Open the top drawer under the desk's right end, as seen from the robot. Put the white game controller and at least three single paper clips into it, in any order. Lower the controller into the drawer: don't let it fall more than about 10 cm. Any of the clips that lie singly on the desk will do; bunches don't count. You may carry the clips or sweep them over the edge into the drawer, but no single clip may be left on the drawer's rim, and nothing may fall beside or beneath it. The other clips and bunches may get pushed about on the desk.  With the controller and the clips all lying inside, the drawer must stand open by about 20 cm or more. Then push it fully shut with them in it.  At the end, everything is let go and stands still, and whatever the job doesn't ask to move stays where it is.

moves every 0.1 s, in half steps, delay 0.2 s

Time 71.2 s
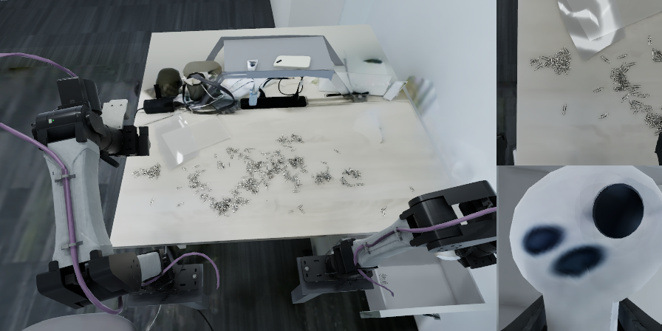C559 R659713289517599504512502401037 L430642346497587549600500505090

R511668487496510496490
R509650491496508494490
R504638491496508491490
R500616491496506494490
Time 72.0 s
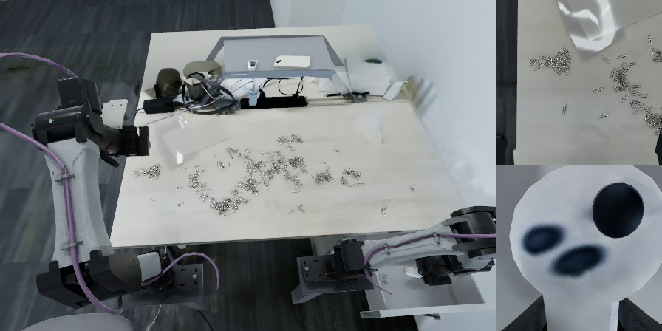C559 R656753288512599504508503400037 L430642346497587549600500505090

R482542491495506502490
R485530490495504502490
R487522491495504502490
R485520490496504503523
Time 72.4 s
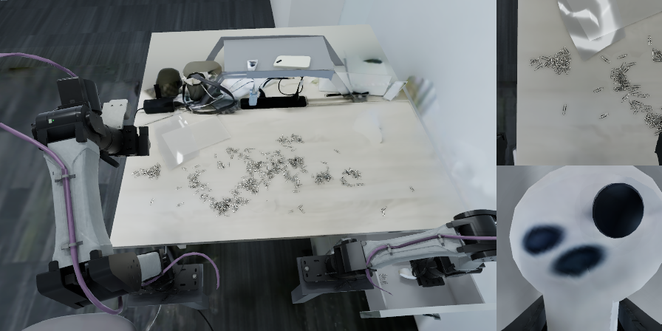C559 R655758288513599504507503400037 L430642346497587549600500505090

R485518490496504503523
R482520491496504504517
R479520492496504504500
R478518491496504504500
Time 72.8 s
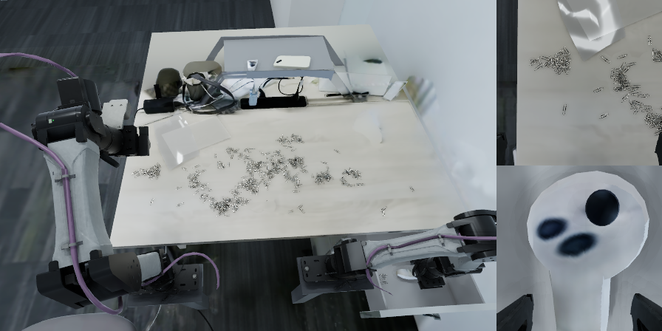C559 R656758288514599503507502400059 L430642346497587549600500505090

R481514493496504504500
R488508496
R496502498
hold
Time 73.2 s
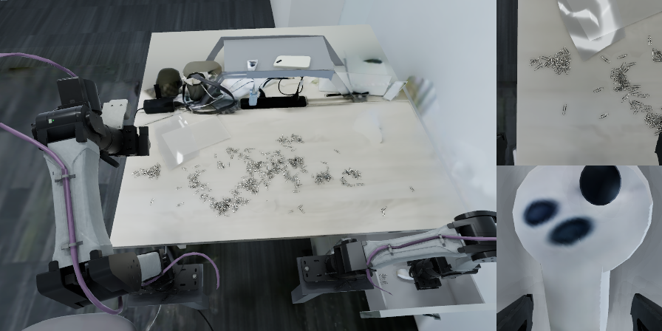C559 R654760287512599501506501400059 L430642346497587549600500505090

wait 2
R485486499501498507500
R470472498502498514500
R462426499501504516500
R467380499501510516500
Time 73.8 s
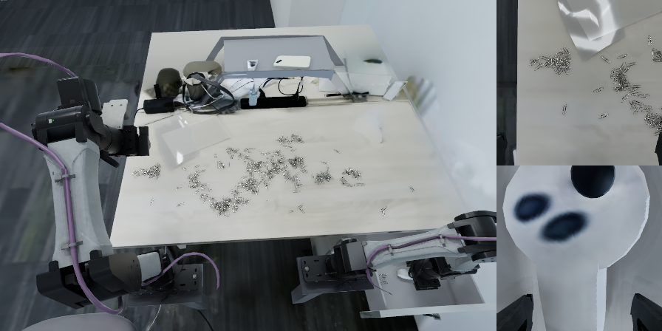C559 R650760287508600501505500400059 L430642346497587549600500505090

R487336498501524512491
R496320496499536511491
R495326488502546514483
R496332480504554518488
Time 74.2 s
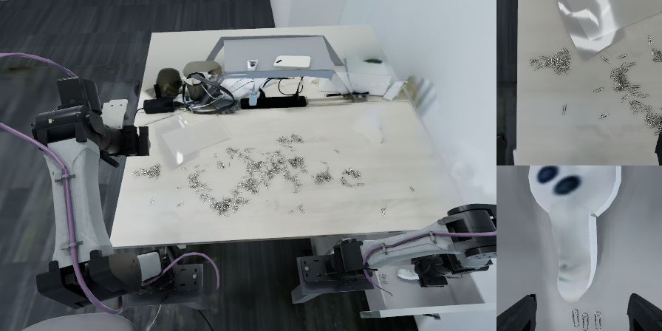C559 R651736287506600501494501400047 L430642346497587549600500505090

R495368462511568523485
R491400446519578530491
R486436430526588538487
R486458426531594540491
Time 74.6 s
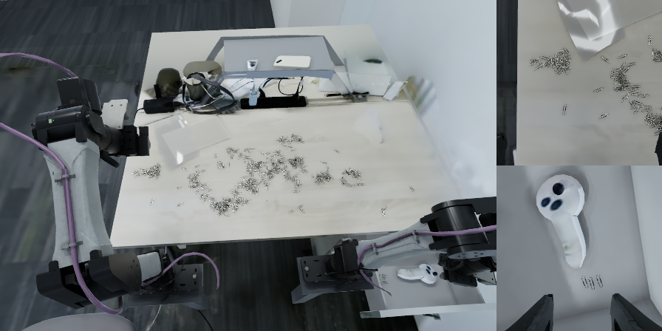C559 R655718280503600502466502406030 L430642346497587549600500505090

R491480419535596542487
R493488420537598541492
R501492427540594536491
R507494437542588532494
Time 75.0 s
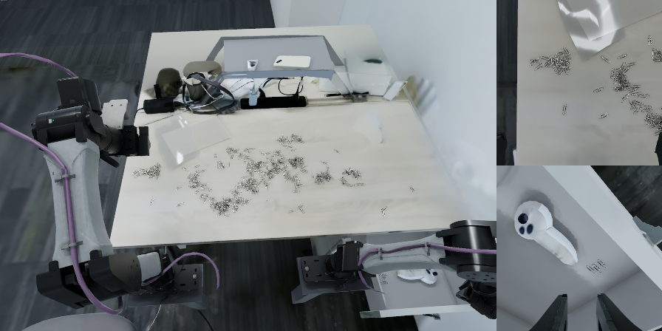C559 R658715263492598516425504434013 L430642346497587549600500505090

R507512454548574529491
R510528467554562522500
R500564487559548521500
R496592500564540519500
